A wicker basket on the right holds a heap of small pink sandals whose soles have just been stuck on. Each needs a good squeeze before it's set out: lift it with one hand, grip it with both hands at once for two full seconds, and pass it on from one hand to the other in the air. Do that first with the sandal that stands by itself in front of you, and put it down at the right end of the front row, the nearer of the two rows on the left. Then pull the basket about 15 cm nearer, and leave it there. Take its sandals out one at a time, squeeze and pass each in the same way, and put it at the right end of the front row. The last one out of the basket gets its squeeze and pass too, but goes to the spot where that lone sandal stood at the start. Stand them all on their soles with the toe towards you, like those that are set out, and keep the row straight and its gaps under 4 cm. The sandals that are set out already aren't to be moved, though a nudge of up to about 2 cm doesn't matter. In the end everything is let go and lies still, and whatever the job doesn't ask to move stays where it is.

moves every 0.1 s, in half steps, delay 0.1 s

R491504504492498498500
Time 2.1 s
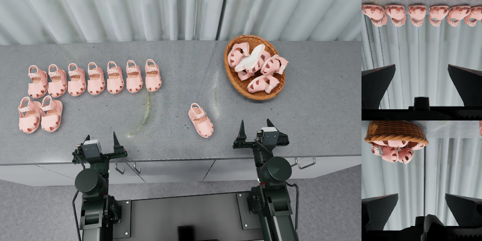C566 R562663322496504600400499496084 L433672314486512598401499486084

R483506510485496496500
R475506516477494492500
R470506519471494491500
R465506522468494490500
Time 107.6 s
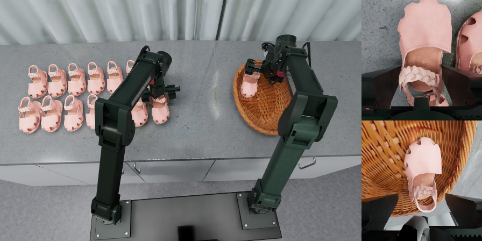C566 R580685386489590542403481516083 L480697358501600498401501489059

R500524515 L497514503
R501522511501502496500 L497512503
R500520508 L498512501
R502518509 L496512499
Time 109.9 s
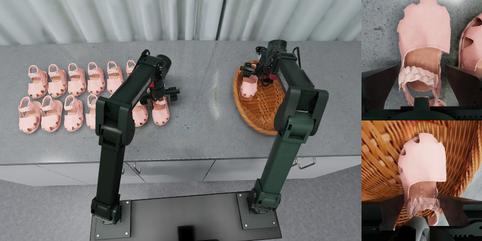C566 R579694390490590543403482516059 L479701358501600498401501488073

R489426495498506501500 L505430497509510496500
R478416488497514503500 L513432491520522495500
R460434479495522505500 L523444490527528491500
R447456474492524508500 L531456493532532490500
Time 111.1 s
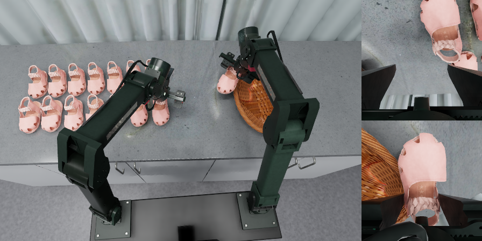C566 R552676380497593536417477551059 L489677352524589539407509537083

R445498467492528506500 L543464495535534486500
R445498465493528504500 L543464493535534486500
R446496463491528504500 L541464492535534486500
R449492464493526502500 L541464492532532488500
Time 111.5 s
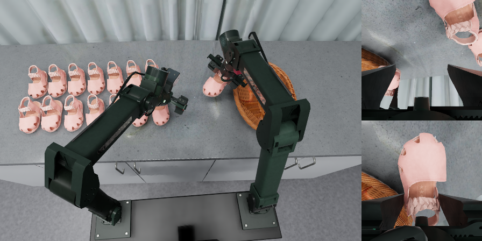C566 R540676374498595532427476564059 L495672350538578549417505556083

R471492478496518501500 L532472498523522491500
R478490480496516501500 L528476497521520491500
R480488482498514501500 L524480494521520491500
R476490479496512499500 L527478492519520490500
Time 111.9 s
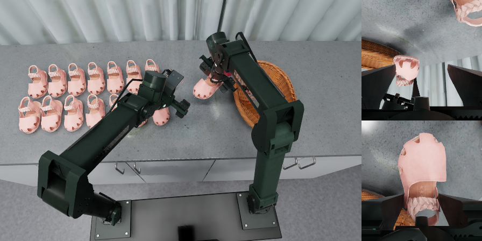C566 R532674370499595530435477572059 L499668349548569554425500567083

R478490480498510499500 L524476496517518492500
R489488485499510498500 L522480495514516493500
R495490486499508498500 L519484497512514495500
R497490489499506498500 L517484496510512494500
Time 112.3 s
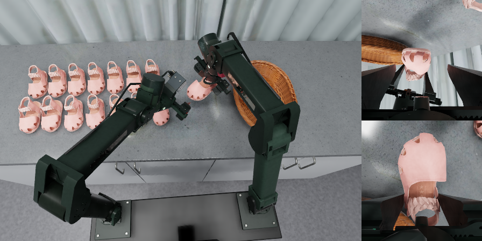C566 R527673367499596528439477575059 L502666348555563555432496573083

R498492491 L516486496508510494500
R498490491 L516488496508508494500
R497490489 L516488496510510494500
R497490489499504498500 L516486496510510494500
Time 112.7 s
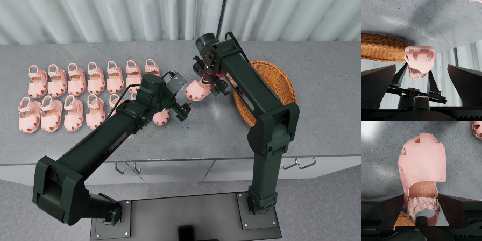C566 R526672366500596528440477577059 L503665347558560555434494575083

R502490492 L513486497507508496500
R505494495 L511490499503504497500
R507496498 L509492498
R507496498 L506492500
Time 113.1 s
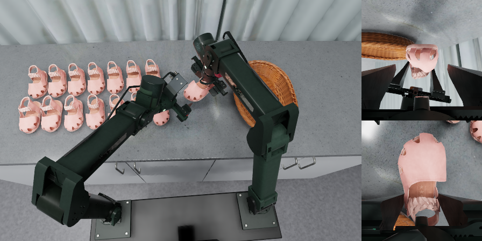C566 R524671365499596527440478577059 L504664347560558555436493577083

R507498498 L506492500
R505500497 L506492500
R504498499 L504494501
L504494501
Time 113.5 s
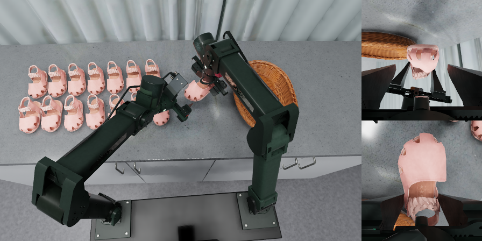C566 R525671365501596528441478577059 L504664347560558555437493577083

L502496501
hold
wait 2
L513510514
L526524525499500498500
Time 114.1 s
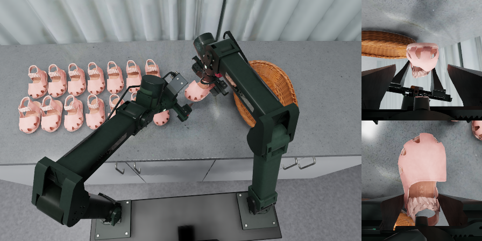C566 R525671365501596527441479578059 L505664347561557555437493577083

L531532531
L528530528496498499500
L523520523
L516518519
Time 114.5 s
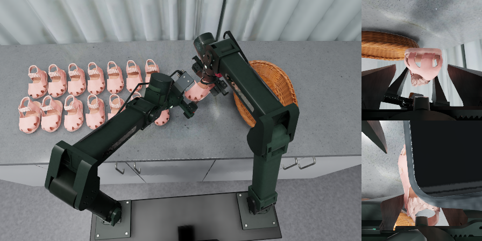C566 R525670365501596527441478578059 L510669352562557554438495578083

L512518518498498499500
L511516515
L510514511
L506510508
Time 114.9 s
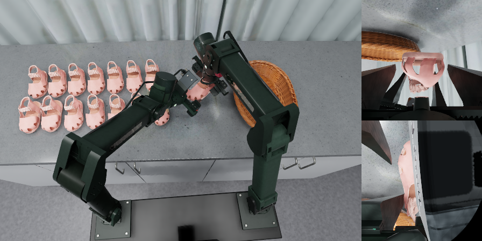C566 R525670365501596527441478578059 L513671355562557553438495578083

L506510510498498499495
L506512510496498499495
L506514510
L505510505498498501488
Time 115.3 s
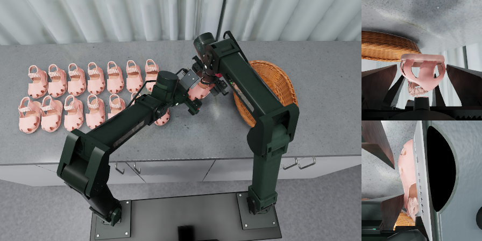C566 R525670365501596527441478578059 L515672356563557553437496578079

L501506502498498501494
L500504500499498502488
L498508499498498501488
L496510499498498501488
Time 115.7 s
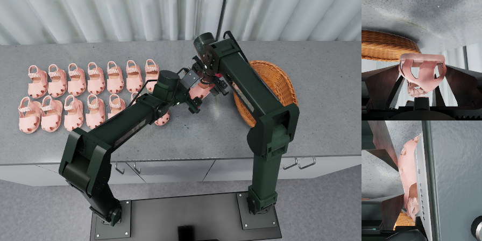C566 R525670365501596527441479578059 L515672357563557553437496578069

L496508499498498501488
L498508499498498501494
L498508499498498501494
L498508499498500501494
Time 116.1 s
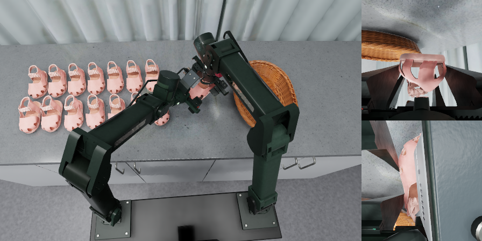C566 R525670365501596527441479578059 L515672357563557553437496578068

L498508499498500501504
L496506499
L496506499
L496506499
L496506499
L498506499
L496506499
L498504499
L498504499
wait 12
R498500499502500501525
R498500499500500500525
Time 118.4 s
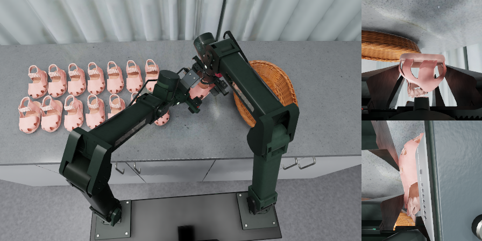C566 R525670365501596527441478578063 L515673357562558553437497578068

R502500499501500498516 L504492499
R505506495 L513470505510504492500
R505506495 L513470505510504492500
R505504497 L510480503506504493500
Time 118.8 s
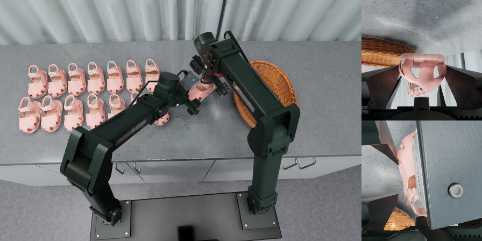C566 R525670365500596528441477578083 L514675356560560553436497577068

R504504499 L506490500
R504478493 L503512505500500500500
R502452484 L501530513500496500500
R514432487503490495500 L502526509491484504500
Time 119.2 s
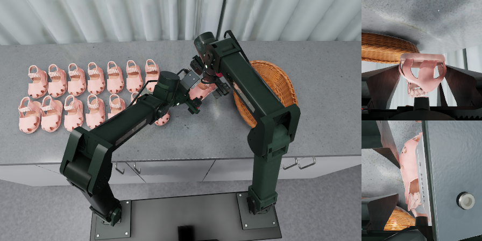C566 R525668364501596528441478578083 L515675357562558553437497578068

R528426489506480491500 L500512500484472506500
R526448494506480491500 L503498497486476505500
R540466506507478489500 L501472490486472505500
R551474517507472487500 L499446481486468507500
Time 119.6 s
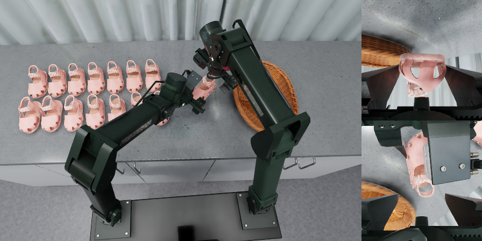C566 R529657363502595531433478570083 L516676357554564555428501569068

R541480517507480489500 L500454484490474506500
R539484518508478492500 L499456481490476506500
R543488519510474492500 L493456478488470507500
R543490519510478492500 L497452479492474506500
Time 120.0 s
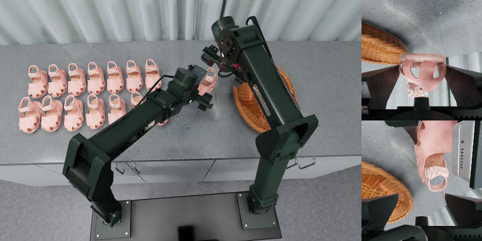C566 R538654365504594535422481560083 L518666353543568559418502557068

R548494515511474490500 L499450473494468507500
R554500508511466488500 L498452468494460509500
R566502501514464487500 L502466459497456510500
R565502496516462488500 L498488458502454509500
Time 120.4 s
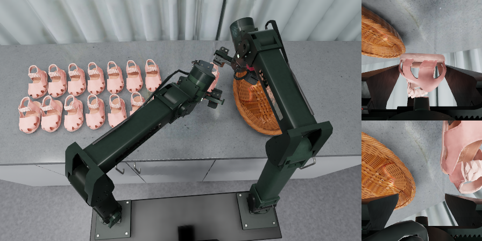C566 R549654366505592540412485546083 L521654347530570564409501541068

R559506488515460489500 L495522462506452508500
R557508486515462489500 L497538464511454507500
R556508484516462488500 L496554468515458504500
R555508481516462488500 L495564472518464503500
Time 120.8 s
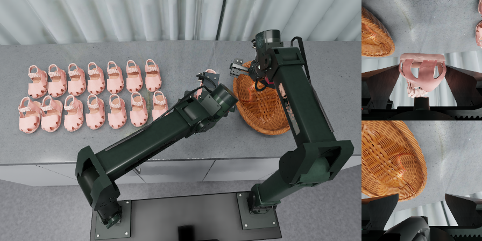C566 R562657361503589546404490525083 L523658339510569572401497517068

R551508480515464489500 L495564480520468501500
R544508481515468491500 L498560483523470500500
R535506484512472493500 L495564486523474500500
R530504487512474493500 L495564488521478497500
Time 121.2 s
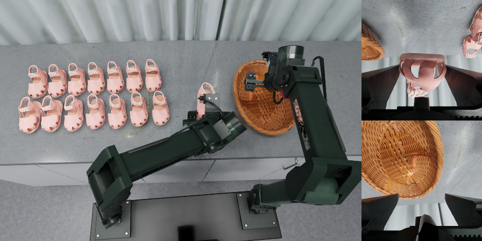C566 R574661355501586551400497507083 L524671333498561579400496500068

R521502491512478495500 L493566496519482499500
R514498495509484498500 L494562500519484499500
R501494502508488500500 L491540502514490502500
R497494505506492502500 L491532502510494503500
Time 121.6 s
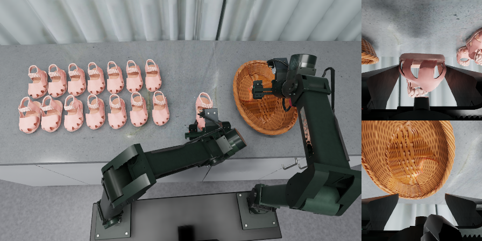C566 R579663352499584554400501497083 L525684332492554584400498491068

R494492509505496503500 L491532504508494502500
R494492509505498503500 L489538503503496503500
R494492507505498503500 L489532501503496505500
R494492507505498503500 L491524502503496505500
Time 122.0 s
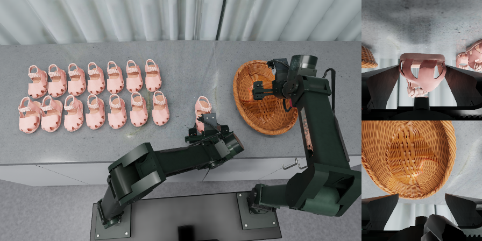C566 R579663352499584554400502495083 L525690332492552585400500490068

R495494505 L489522501503496505500
R497496503 L487520501503498505500
L487516501503498505500
L489514501503496505500
